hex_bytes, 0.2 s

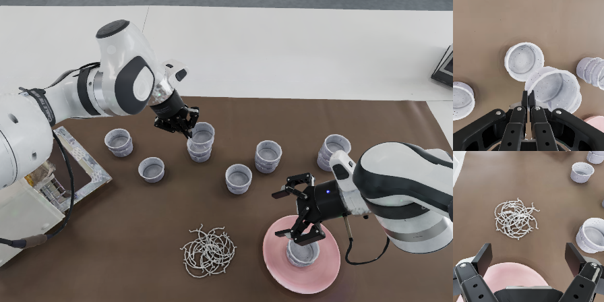R 121 629 253, -76 65 1, 2 0 100, 88. L -97 648 501, 33 95 1, 95 -33 1, 5. Camera 792, 1 83 56, 100 -2 0

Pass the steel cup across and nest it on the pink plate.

91989B88D7F37FB8050006AD83F80080580B7E4FFF
